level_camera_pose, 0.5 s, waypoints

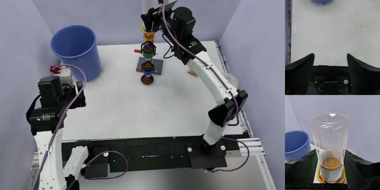R 23 470 628, -56 -11 82, 83 0 56, 51. L -292 659 339, -6 65 76, 100 1 7, 67. Camera 957, 0 88 47, 100 0 0
R506618407444489582583500556051 L427665335494565576600501507067

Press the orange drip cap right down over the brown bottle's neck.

R506618406444487582583500556010 L427665335494565576600501507068
